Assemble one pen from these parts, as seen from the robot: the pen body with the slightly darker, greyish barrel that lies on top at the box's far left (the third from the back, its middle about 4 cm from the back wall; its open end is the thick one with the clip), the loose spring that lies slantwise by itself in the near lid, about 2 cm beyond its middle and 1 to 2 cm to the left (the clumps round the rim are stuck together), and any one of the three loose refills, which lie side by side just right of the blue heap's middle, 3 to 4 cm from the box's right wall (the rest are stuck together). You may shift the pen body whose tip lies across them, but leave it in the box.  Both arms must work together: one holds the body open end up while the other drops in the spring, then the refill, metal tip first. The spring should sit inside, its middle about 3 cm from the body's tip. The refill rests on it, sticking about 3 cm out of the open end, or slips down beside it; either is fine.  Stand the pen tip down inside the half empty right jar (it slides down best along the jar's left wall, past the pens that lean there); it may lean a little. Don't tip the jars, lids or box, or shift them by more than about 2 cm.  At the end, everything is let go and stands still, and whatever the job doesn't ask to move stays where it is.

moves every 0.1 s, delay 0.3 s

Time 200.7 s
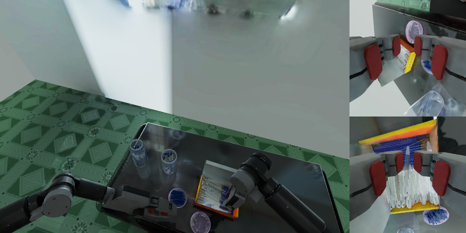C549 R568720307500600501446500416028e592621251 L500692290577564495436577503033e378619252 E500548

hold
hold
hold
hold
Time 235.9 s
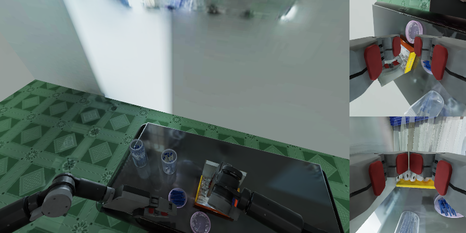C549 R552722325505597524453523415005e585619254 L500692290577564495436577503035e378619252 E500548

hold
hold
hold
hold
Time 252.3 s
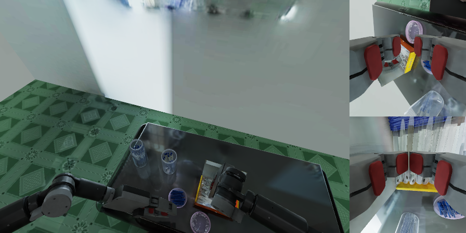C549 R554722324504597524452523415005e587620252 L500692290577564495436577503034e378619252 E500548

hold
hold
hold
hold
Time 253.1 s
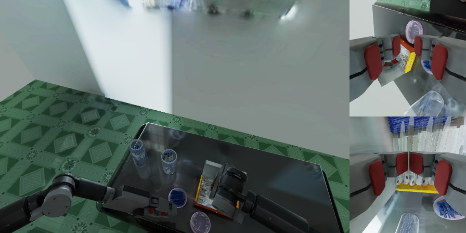C549 R554722324505597524452523415005e588620252 L500692290577564495436577503033e378619252 E500548

hold
hold
hold
hold
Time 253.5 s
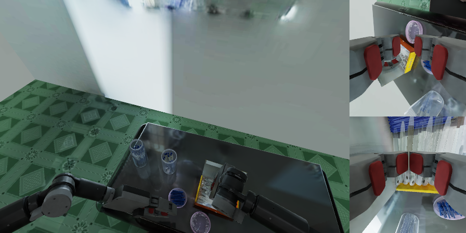C549 R554722324505597524452523415005e588620252 L500692290577564495436577503033e378619252 E500548

hold
R501501499
R502501499
R502500499
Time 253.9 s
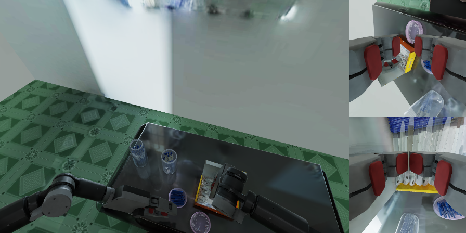C549 R554722324505597524452523415005e588621252 L500692290577564495436577503033e378619252 E500548

R502500499
R502500498
hold
hold
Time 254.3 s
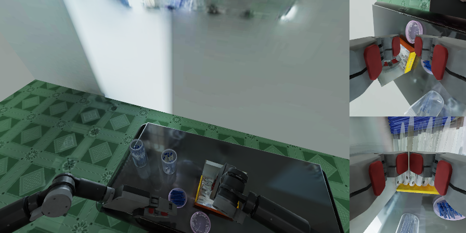C549 R555722323505597524452523415005e588621251 L500692290577564495436577503033e378619252 E500548

hold
hold
hold
hold
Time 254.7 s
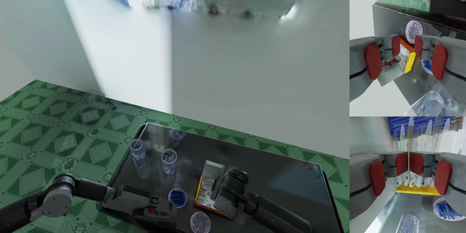C549 R556722323505597524452523415005e589621251 L500692290577564495436577503034e378619252 E500548

hold
hold
hold
hold
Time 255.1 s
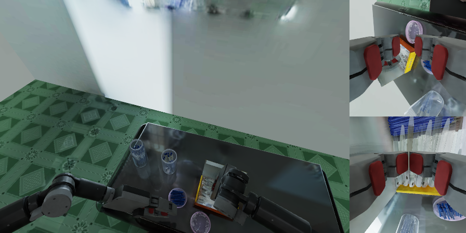C549 R556722323505597524452523415005e589621251 L500692290577564495436577503034e378619252 E500548

hold
hold
hold
hold
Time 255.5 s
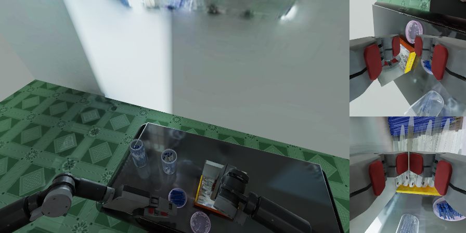C549 R556722323505597524452523415005e589621251 L500692290577564495436577503035e378619252 E500548

hold
hold
hold
hold
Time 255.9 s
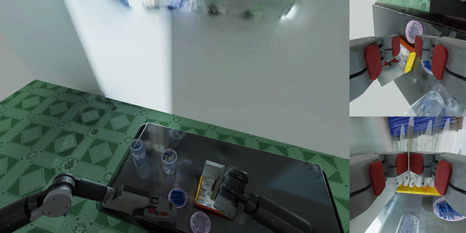C549 R556722323505597524452523415005e589621251 L500692290577564495436577503035e378619252 E500548

hold
hold
hold
hold
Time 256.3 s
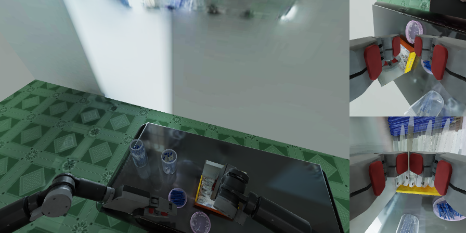C549 R556722323505597524452523415005e589621251 L500692290577564495436577503034e378619252 E500548

hold
hold
hold
hold
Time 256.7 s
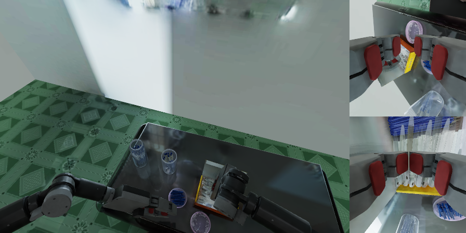C549 R556722323505597524452523415005e589621251 L500692290577564495436577503035e378619252 E500548

hold
hold
hold
hold
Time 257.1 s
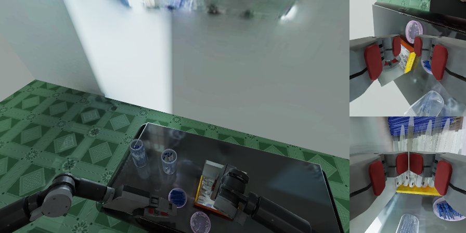C549 R556722323505597524452523415005e589621251 L500692290577564495436577503034e378619252 E500548

hold
hold
hold
hold
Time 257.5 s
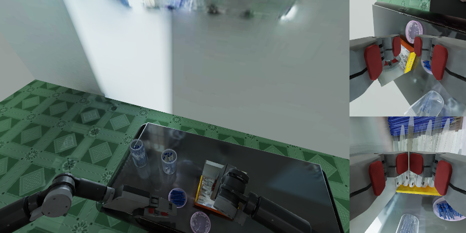C549 R556722323505597524452523415005e589621251 L500692290577564495436577503033e378619252 E500548

R502501499
R504501498
R505500498
R505500498
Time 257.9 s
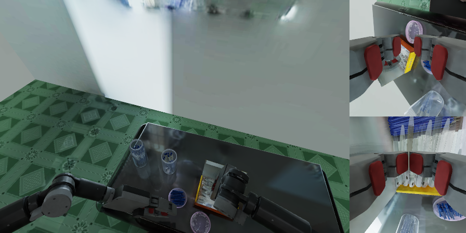C549 R556722323505597524452523415005e589621251 L500692290577564495436577503033e378619252 E500548

R504501498
R503501498
R503501498
R503501498
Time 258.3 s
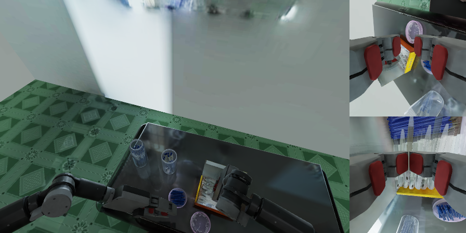C549 R558722322504597524452523415005e590622250 L500692290577564495436577503033e378619252 E500548

R503500498
R503500499
R503501499
R503501499e497502494
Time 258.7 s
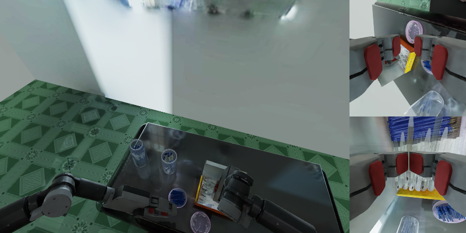C549 R559722322505597524452524415005e591622249 L500692290577564495436577503033e378619252 E500548

R502500499e497501494
hold
R502500499
R502501499
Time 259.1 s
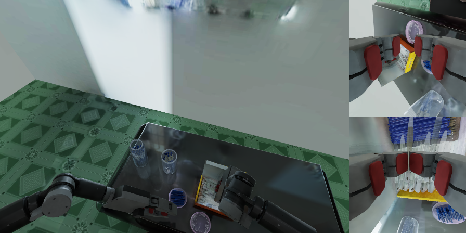C549 R560722321505597524452524415005e591623247 L500692290577564495436577503033e378619252 E500548

R502501499
R502500499
R503500498
R503501499
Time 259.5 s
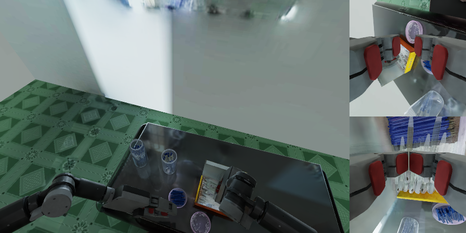C549 R560722321505597524452524415005e591623247 L500692290577564495436577503032e378619252 E500548

R502501499
hold
hold
hold
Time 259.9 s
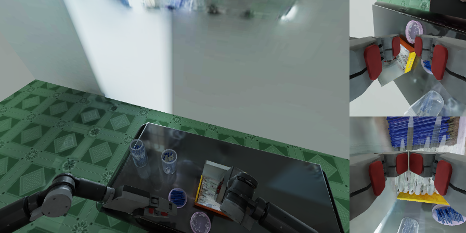C549 R561722320505597524452524415005e592623246 L500692290577564495436577503033e378619252 E500548

hold
hold
hold
hold
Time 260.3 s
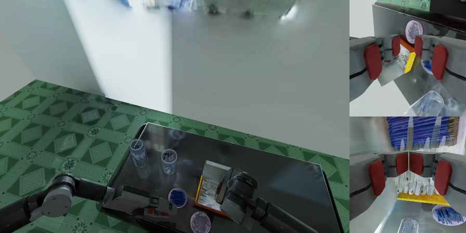C549 R561722320505597524452524415005e592623246 L500692290577564495436577503034e378619252 E500548

hold
hold
R501494500
R501487500
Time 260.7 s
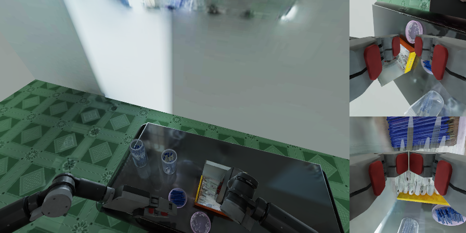C549 R561722320505597524452524415005e592623246 L500692290577564495436577503034e378619252 E500548

R503491499499500500518
R505498497497500500518
R507500496497500500505
R506499498498501500500
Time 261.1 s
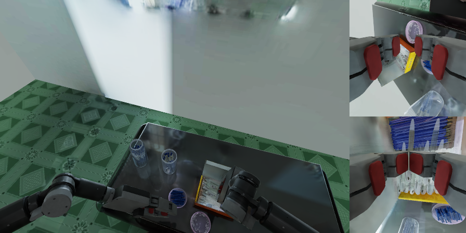C549 R562720319505597523452523415017e592623246 L500692290577564495436577503035e378619252 E500548

R506500498498501500500
R505500499498500500500
R505500499
R504499498498500500500
